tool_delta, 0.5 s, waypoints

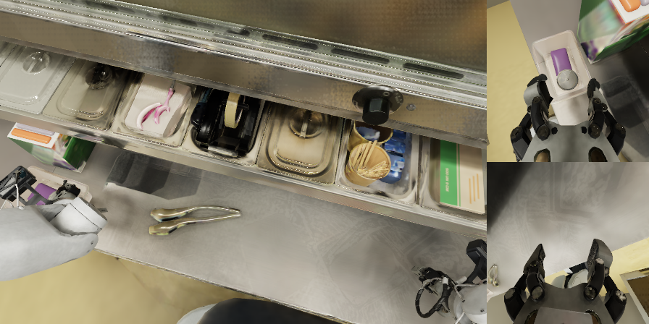R 422 767 48, 10 95 30, 63 17 -76, 84. L -467 740 246, -62 63 46, 60 1 80, 71. Camera 864, 0 91 42, 100 0 0

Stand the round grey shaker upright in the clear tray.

R500500500500500500501 L513501480499500500501
